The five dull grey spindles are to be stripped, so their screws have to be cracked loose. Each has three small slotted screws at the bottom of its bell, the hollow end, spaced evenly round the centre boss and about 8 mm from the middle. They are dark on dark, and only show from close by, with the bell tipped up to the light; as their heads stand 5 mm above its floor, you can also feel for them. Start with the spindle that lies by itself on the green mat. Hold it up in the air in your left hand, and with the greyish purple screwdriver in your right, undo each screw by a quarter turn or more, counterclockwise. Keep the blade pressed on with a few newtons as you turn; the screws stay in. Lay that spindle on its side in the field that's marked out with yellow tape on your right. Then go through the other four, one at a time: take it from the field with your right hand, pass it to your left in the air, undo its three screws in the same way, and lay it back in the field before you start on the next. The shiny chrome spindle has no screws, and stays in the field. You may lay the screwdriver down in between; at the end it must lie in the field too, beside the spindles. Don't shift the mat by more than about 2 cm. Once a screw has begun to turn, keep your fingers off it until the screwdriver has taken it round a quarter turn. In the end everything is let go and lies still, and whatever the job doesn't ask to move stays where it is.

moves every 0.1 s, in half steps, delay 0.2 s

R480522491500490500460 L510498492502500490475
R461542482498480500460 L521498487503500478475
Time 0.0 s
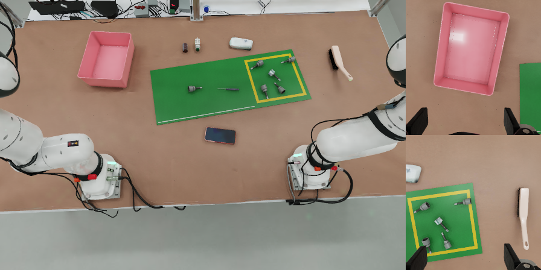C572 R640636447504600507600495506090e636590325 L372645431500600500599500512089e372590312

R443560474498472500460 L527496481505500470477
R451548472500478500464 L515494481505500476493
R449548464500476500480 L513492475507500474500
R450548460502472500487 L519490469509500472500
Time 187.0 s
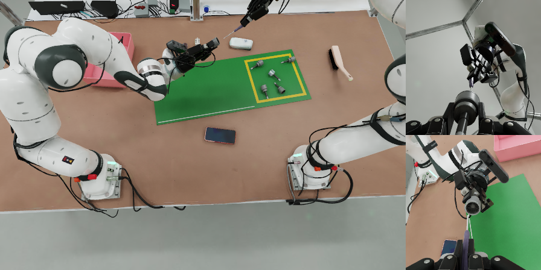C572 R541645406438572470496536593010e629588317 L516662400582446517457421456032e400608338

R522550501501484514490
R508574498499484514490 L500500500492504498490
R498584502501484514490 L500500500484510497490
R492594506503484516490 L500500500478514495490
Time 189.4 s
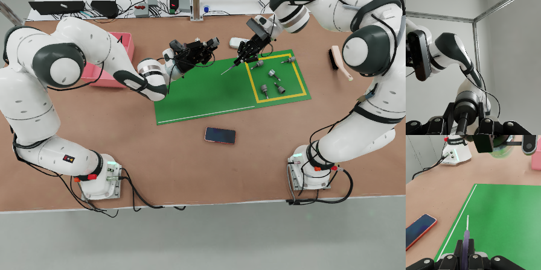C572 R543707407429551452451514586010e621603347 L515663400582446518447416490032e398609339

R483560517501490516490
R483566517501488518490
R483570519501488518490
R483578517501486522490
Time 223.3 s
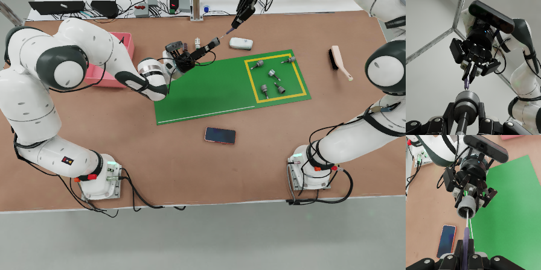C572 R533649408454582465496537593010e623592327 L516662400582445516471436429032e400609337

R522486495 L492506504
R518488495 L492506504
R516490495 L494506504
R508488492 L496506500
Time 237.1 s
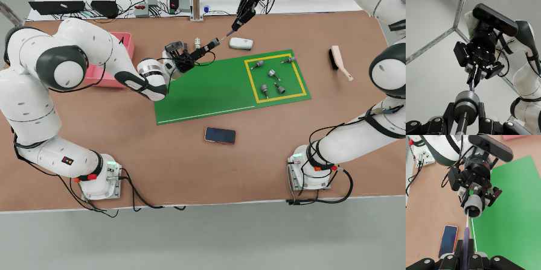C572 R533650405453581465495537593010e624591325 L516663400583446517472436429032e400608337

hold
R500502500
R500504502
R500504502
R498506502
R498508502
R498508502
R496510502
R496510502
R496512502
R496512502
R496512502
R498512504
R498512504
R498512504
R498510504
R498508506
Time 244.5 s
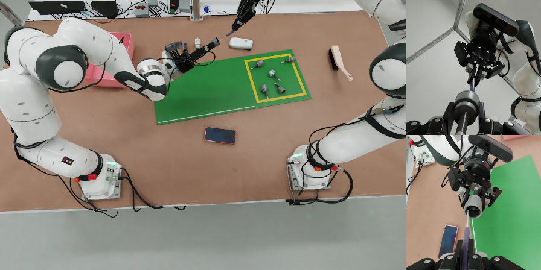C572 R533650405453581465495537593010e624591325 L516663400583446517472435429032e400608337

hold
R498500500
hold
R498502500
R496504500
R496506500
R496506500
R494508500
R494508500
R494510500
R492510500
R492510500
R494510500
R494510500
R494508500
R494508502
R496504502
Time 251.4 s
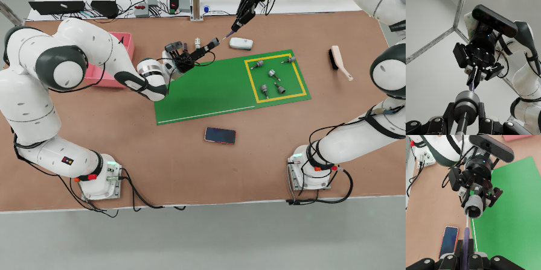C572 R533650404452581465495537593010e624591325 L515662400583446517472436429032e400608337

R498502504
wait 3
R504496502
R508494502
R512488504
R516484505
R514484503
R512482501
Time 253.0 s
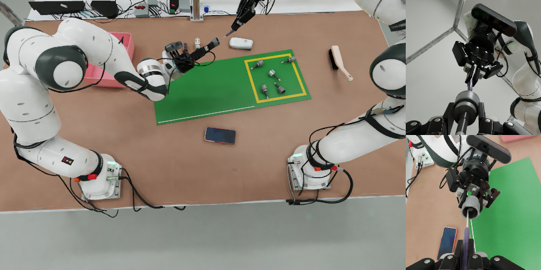C572 R533650405452581466495536593010e624591325 L516663400583446517472435429032e400608337

R504496496
R504498496
R504498496
R502500496
R502500496
R502500496
R502500496
R502500496
R502500496
R502498496
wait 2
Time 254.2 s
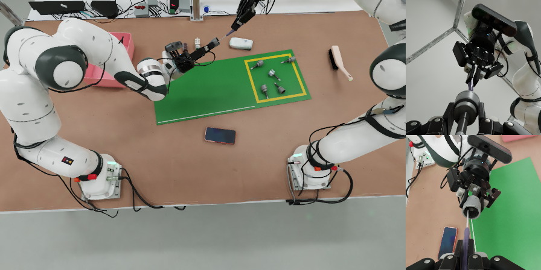C572 R533650405452581466495537593010e624591325 L516662400583446517472435429032e400608337

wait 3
R500498502
R500500502
hold
R498504500
R498504500
R498506500
R498508500
R496508500
R496508500
R496508500
R498508502
R498508502
R498508502
R498506502
R498504502
hold
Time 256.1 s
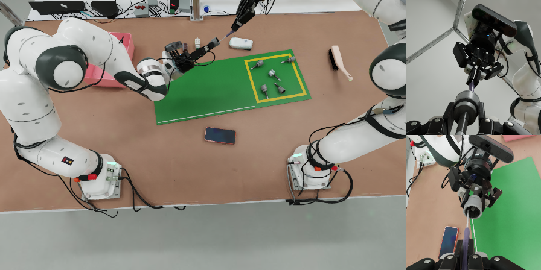C572 R533650404452581465495537593010e624591325 L515662400582446517472435429032e400608337

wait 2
R506498502
R512494502
R514490503
R518486503
R518484501
R516482501
R512484499
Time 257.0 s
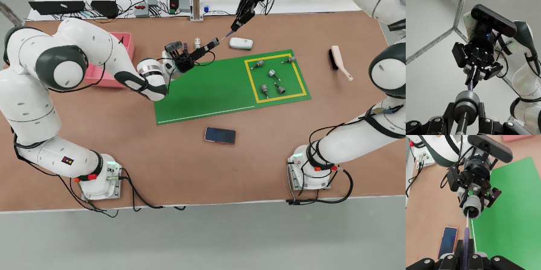C572 R532650405452581465495537593010e624591325 L515662400582446517472436429032e400608337

R510486496
R510488496
R508490496
R508490494
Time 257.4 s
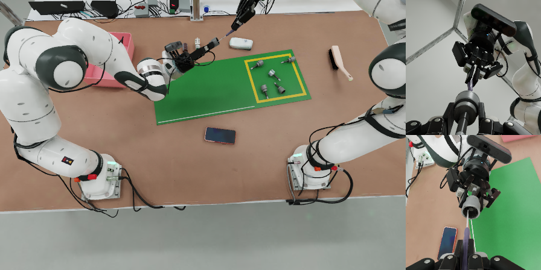C572 R532650405452581466495537593010e624591325 L515662400582446517472436429032e400608337

R508492494
R506492494
R506494494
R506494494
R504496494
R506496494
R506496494
R506496494
R506496494
R506496494
R506496494
R506496494
R506496494
R506498494
R504500496
R504502498
R504504500
R504504500
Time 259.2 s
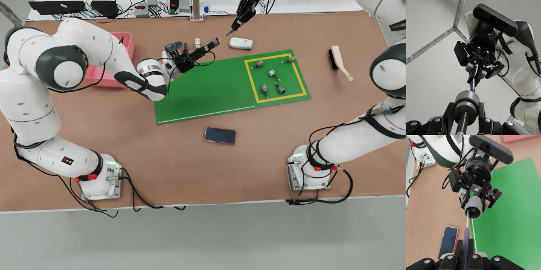C572 R533649405452581465495537593010e624591325 L515662400582446517472436429032e400608337

hold
hold
hold
hold
hold
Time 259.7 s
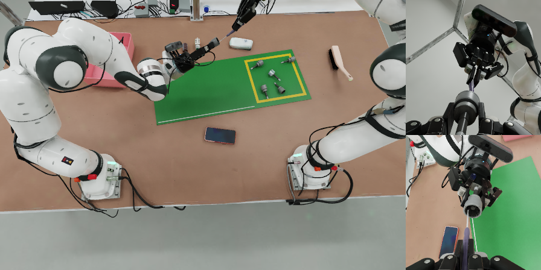C572 R533650404452581465495537593010e624591325 L515662400582446517472436429032e400608337

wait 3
R498502502
R496502504
R496502504
R496504504
R496506504
R496506504
R494506504
R494506506
R492506506
R492508506
R492506506
R494506506
R494506506
R494506506
R494506506
R494504506
R496502506
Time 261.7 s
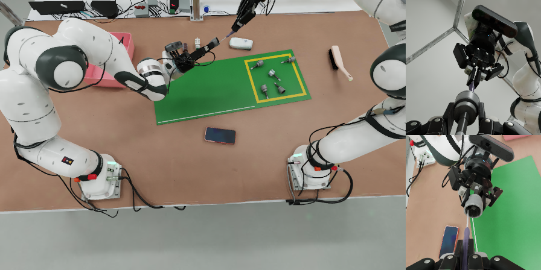C572 R533650404453581465495537593010e624591324 L515663400582446517472436429032e400608337

R498500506
R498500504
R498500504
R498500504
R498498504
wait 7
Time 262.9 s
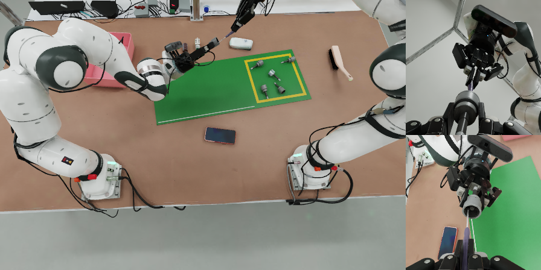C572 R532651405452581465495537593010e624591325 L515663400582446517472436429032e400608337

hold
hold
hold
R502500496
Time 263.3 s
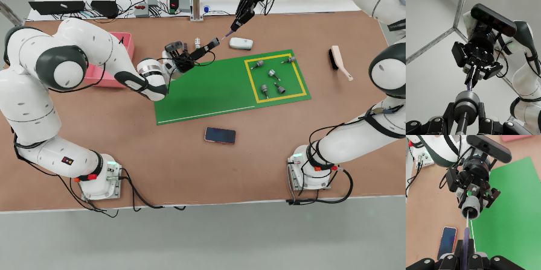C572 R532651405452581466495537593010e624591325 L516663400582446517472436429032e400608337

R502500496
R506496496
R512492499
R514488499
R518484499
R514486497
R510488494
R506494492
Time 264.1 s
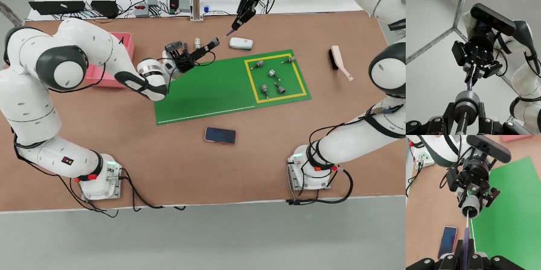C572 R533649406452581465495537593010e624591325 L516662400582446516472436429032e400608337

R504496492
R502498492
R500500492500502500491
R500500490
R500502490
R500502490
R498504490
R498504490
R498506490
R498506490
R498506490
R498506490
R498506490
R498506490
R500504492
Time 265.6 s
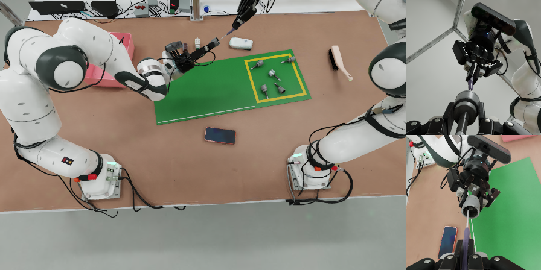C572 R533649406452581465495537593010e624591325 L516662400582446516472436429032e400608337

R502500494
R502496494
R502494496
R502494496
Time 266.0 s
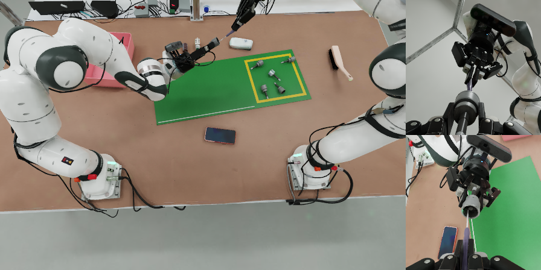C572 R533650405452581465495537593010e624591325 L516662400582446516472436429032e400608337

hold
hold
hold
hold
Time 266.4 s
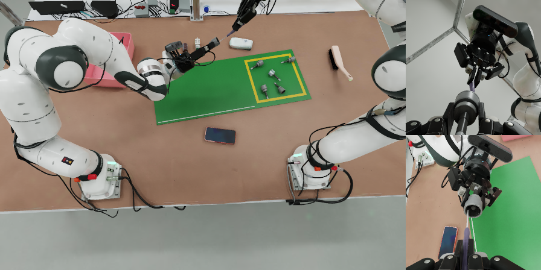C572 R533649404452581466496536593010e624590324 L516662400582446517472436429032e400608337

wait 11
R498502504
R496502504
R496504504
R494504504
R494502504
R494502502
R494502502
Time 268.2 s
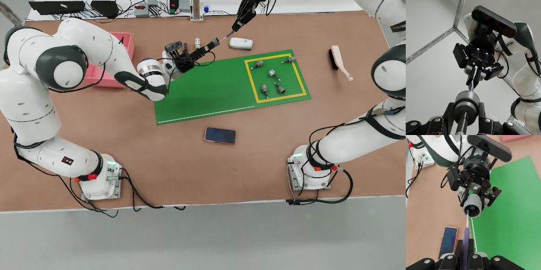C572 R533650404452581466496537593010e624591324 L515663400582446517472436429032e400608337

R494502502
R492502500
R492502500
R492502500
R494500500
R494500500
R494500500
R496498500
hold
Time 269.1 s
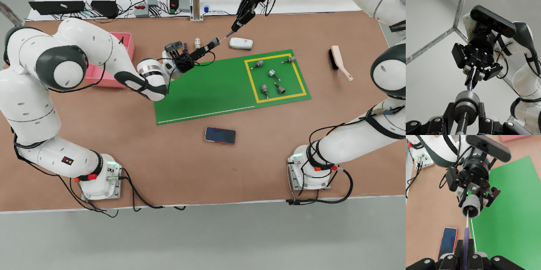C572 R533651405452581466496537593010e624591324 L515663400582446517472436429032e400608337

hold
R504496500
R508492502
R512488502
R516484503
R516486501
R516488499
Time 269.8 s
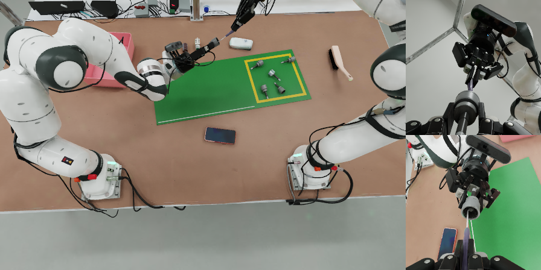C572 R532650405452581466496536593010e624591324 L515663400582446517472436429032e400608337

R514492497
R514494497
R510496496
R508498496
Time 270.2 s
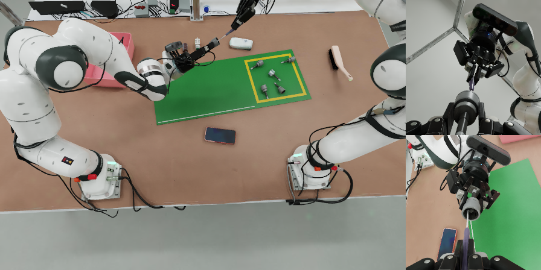C572 R532649405451581467496536593010e624591324 L515663400582446517472436429032e400608337

R508500496
R508502496
R506502496
R506504496
R506504496
R504506496
R504506496
R504506496
R504506496
R504506496
R504504496
R504504496
R504502496
R504502498
R504502498
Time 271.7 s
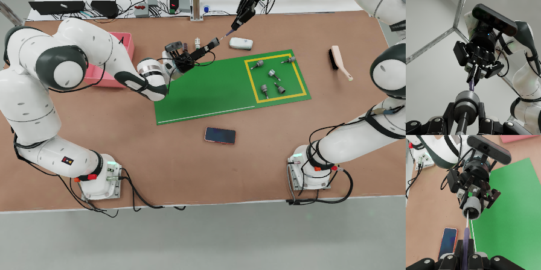C572 R533649405452581466496537593010e624591324 L515663400582446517472436429032e400608337

R504502498
R504502498
R504502498
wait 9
R502500500
R500500500
R498502502
R498504502
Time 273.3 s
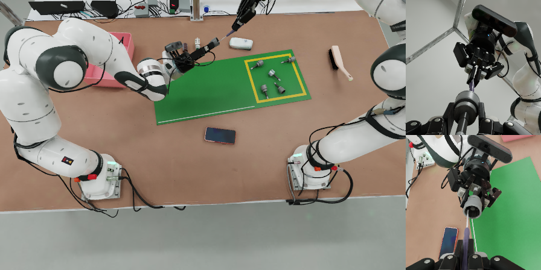C572 R533649404452581466496537593010e624591324 L515663400582446517472436429032e400608337

R496504502
R496506502
R494506502
R494506502
R494506504
R492506504
R492504504
R492504504
R492502504
R492502504
R494502504
R494504502
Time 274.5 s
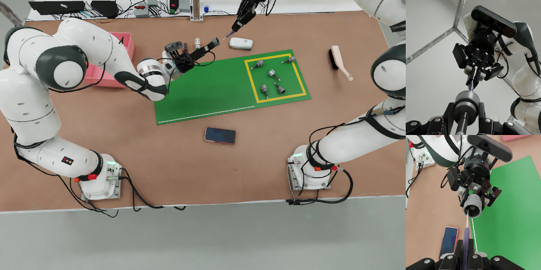C572 R533650404452581466496537593010e624591324 L515663400582446517472436429032e400608337

R496504502
R498504502
hold
hold
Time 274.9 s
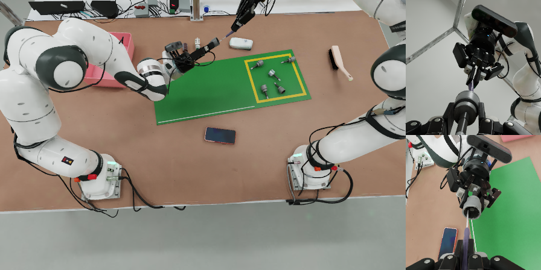C572 R532650404452581466496537593010e624591324 L515663400583446517472435429032e400608337

hold
R498502502
R496502502
R494504502
R494504502
R494504500
R492504500
R492504500
R492504500
R492504500
R492504500
R492504500
R492502500
R492502500 L502496498
R494500500 L502496500
R494500500 L502496500
R496498500 L502496500
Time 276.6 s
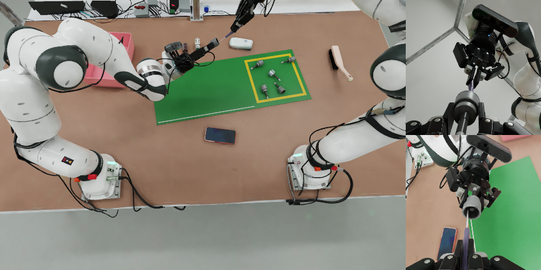C572 R532651404452581466496536593010e624591324 L515663400583446517472435429032e400608337

R496498500 L502496500
R496498500 L502496500
R496498500506496502491 L504496500488508496490
R496496500512492504491 L504498500478514495490
R496496500518490505491 L504498500468520493490
R496496498522488505491 L506500500466522493490
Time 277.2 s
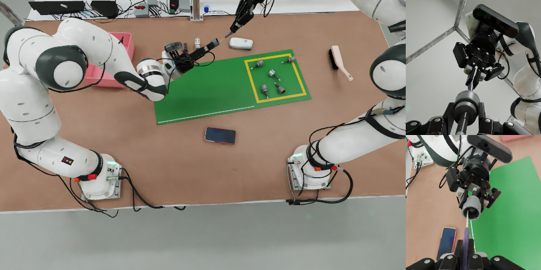C572 R532651405452581466494535593010e624591324 L515663400583446517470433432032e400608337

R498496494522488503491 L508500498464524493490
R500498492524488503491 L510502496462526492490
R502500490524490503491 L512504495462526492490
R502502488524490505491 L514506495462526492490
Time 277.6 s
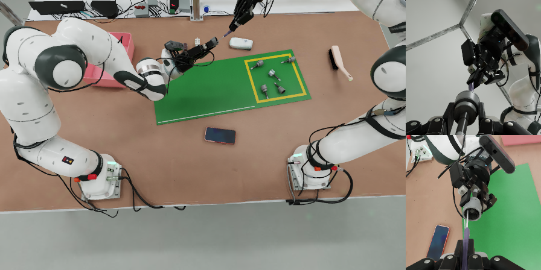C572 R531651406453583470487527595010e624590323 L514663401582446517462425446032e399608338

R504504488524490505491 L514508493462526492490
R505504486524488505491 L516508493462526492490
R505504486524488503491 L516510493462526492490
R505504486524488503491 L516510493462526492490
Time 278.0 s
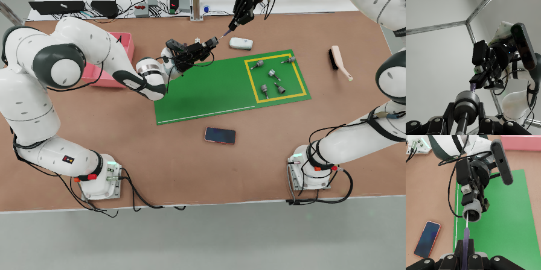C572 R530650406453585476481517597010e625589320 L514663401583446517454418467032e398608338

R505504486524490503491 L516510493462526492490
R504504488524490505491 L516510493462526492490
R504504488524490505491 L516510493462526492490
R505504486524490505491 L516510493462526492490
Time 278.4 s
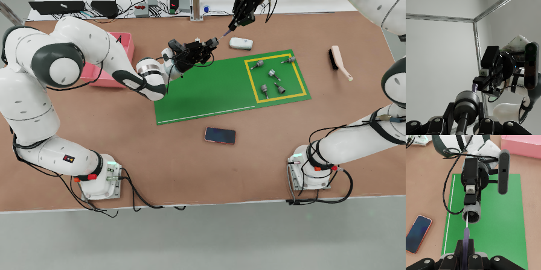C572 R530650405453586482474506596010e626588316 L515663401583447518448415489032e398608339

R507504486524490505491 L516510493462526492490
R507504486524488503491 L518510491462528492490
R507504486524488503491 L518510491462528494490
R507502486524488503491 L518510491462526492490
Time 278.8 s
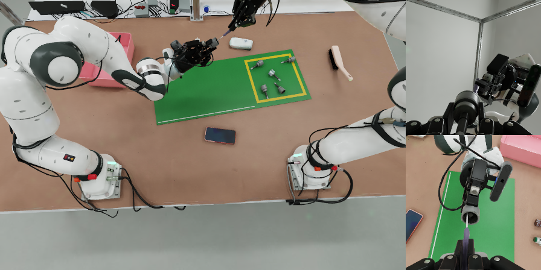C572 R530650405451586488467495594010e627587312 L515663400583447518445417511032e397609339

R506502488524490505491 L518508493462526492490
R507502486524490505491 L518508493462526492490
R507504486524490505491 L518510491462526492490
R507502486522490505491 L518510491462528492490
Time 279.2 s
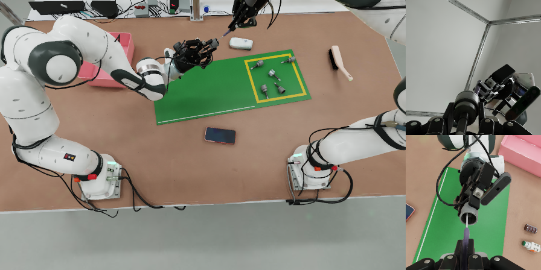C572 R530650405450587494461484591010e628587308 L515663400583447517445424533032e396609340

R507502486516494503491 L518508491474520495490
R506502488510498502491 L516508493484512497490
R506502490506500502491 L516508495492508498490
R504504490 L516508495496506498490
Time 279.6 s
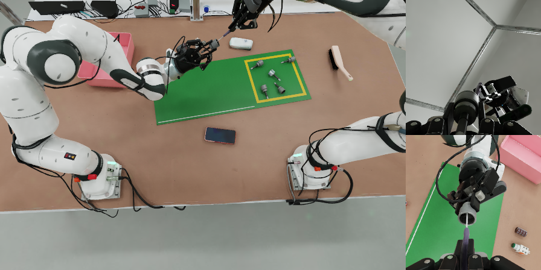C572 R530650404449586499456476587010e630586305 L515664400583448517447432551032e395609340

R504504492 L516508495
R504502492 L516508495
R504502492 L516506497
R504502492 L516506497
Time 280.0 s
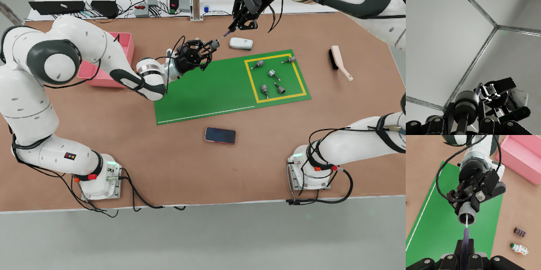C572 R530650404449586499456475586010e630586304 L515664399584448517448433552032e395609341

R508500492 L516506497
R510498494 L516506497
R518492495 L516506497
R526488497 L516506497
R532484497 L516506497
R538482498 L514508497
R540480500 L512510497
R542480502 L508512498
R538480502 L502514500
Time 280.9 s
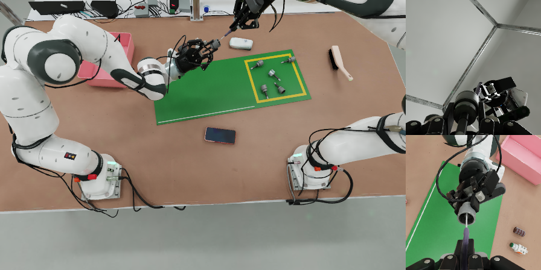C572 R532649404449586499455474586010e631586304 L517663399583447516447434553032e395610341

R536478504 L498514500
R536478504 L494514500
R534478503 L494512500
R534476507 L492506504
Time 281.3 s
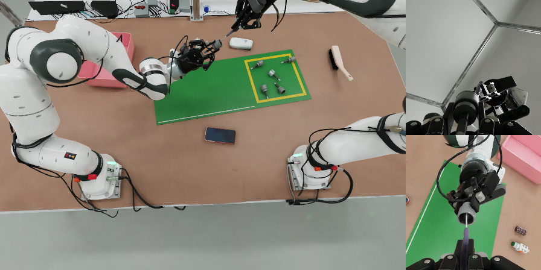C572 R533649404450586499455475586010e631586303 L518663399583446515447434554032e396611342

R530478507 L488498507
R532478509490510500491 L486492507512488502490
R534478511478518497491 L484488509526480505490
R531480513466526495491 L482486509538472508490
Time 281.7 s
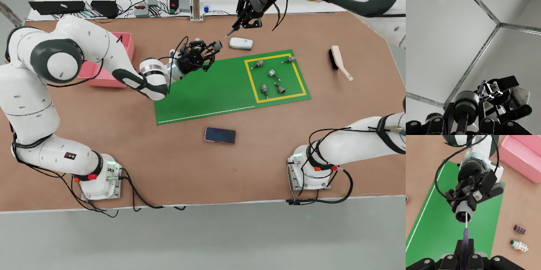C572 R534649405449586499456475586010e631586304 L518665399584447515448433554032e395611343

R525486517458530494491 L480482509544468508490
R519492517456532494491 L482482509556460510490
R513496517454532494491 L482480507568454513490
R507496512454532494491 L484480505552464510490
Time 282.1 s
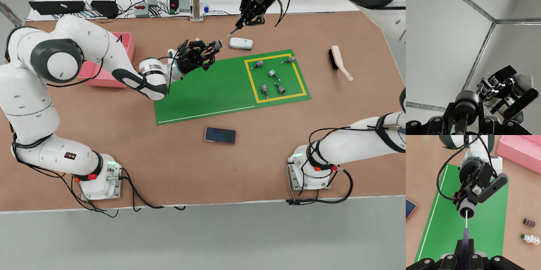C572 R536648405451587493465488593010e630586307 L518665399584448515446424536032e395611343

R504494508454532494491 L486478501532478505490
R504488506452532496491 L488474499516488501490
R506484506452532496491 L488474499510492500490
R510482506452532496491 L488474499508492500490
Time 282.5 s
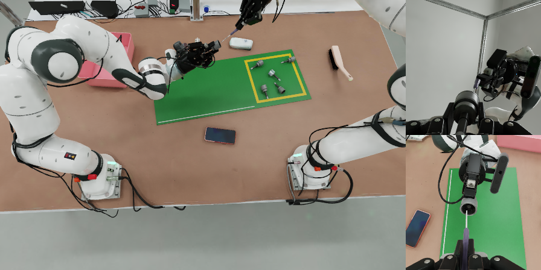C572 R537650406453587482479509597010e627588314 L517666400584448515447416510032e396611343

R512482506454532496491 L488474499508492498490
R510480506466524499491 L488476499504494498490
R510478504478516501491 L490482500
R508476500486510503491 L494492500
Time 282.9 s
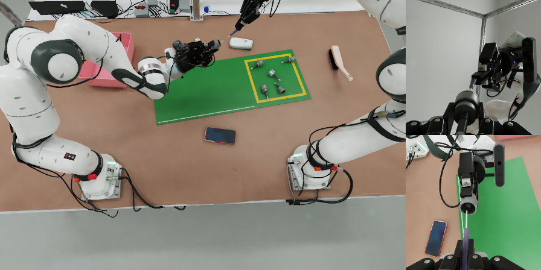C572 R537651407453583471495531595010e625590322 L516664400584447515446416506032e396610341

R510474496490506504491 L496498500
R512476497492506502491
R512476497492504502491 L500504502
R510480498494504502491 L500504504
